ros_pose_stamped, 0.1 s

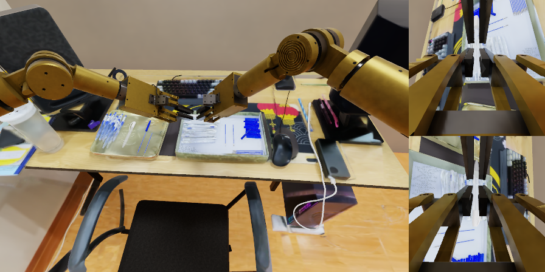R 655 1 104, 40 48 -78, 88 3 47, 9. L 656 43 102, 35 -64 -68, -89 0 -46, 9. Camera 201 -53 558, 62 6 -78, 7 -100 -3
right_pose: {position: {x: 0.6549, y: 0.0007, z: 0.1043}, orientation: {x: -0.615, y: -0.716, z: -0.330, w: 0.005}}
right_gripper: {position: 0.0090}
left_pose: {position: {x: 0.6558, y: 0.0434, z: 0.1022}, orientation: {x: 0.589, y: -0.701, z: 0.393, w: 0.078}}
left_gripper: {position: 0.0091}

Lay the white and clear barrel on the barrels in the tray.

right_gripper: {position: 0.0049}
left_gripper: {position: 0.0063}
